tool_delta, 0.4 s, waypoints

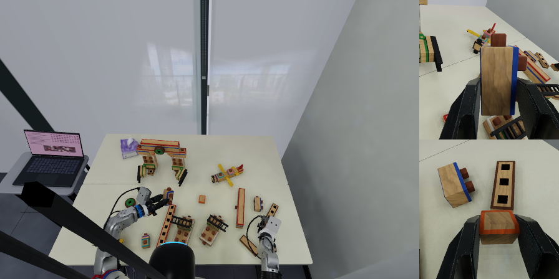R 290 941 357, 33 52 79, 89 12 -45, 31. L -170 804 404, 75 27 61, 67 -35 -66, 32. Camera 1000, 2 73 68, 100 -2 0

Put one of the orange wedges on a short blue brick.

R515439489527503507469 L500504512505494526468
